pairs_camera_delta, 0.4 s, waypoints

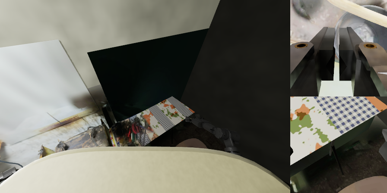R 417 191 893, 0 -5 100, 100 2 0, 78. L -714 640 763, 23 43 87, 76 48 -44, 4. Base. Camera 899, 0 -68 -73

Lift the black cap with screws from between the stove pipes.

R: position x=+0 y=+0 z=+0 rotation rx=+0.1 ry=+0.0 rz=+0.0 | L: position x=-34 y=-42 z=-2 rotation rx=+4.1 ry=-8.9 rz=+8.4 grip=-4 | base forward=+0 left=+0 turn_left=+0.0
